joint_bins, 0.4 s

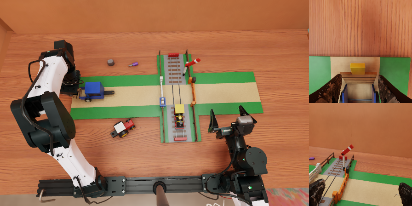R joints 7 2 0 -2 1 -2, 245 -226 183, 99 9 -5, 9 -99 5, 96. L joints 12 122 96 -62 -18 -77, 396 389 67, -2 31 -95, 100 1 -2, 51. Camera 61 35 795, 34 -1 -94, -3 -100 0

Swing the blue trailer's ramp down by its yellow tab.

128 128 128 128 128 128 254 128 127 126 130 128 128 139
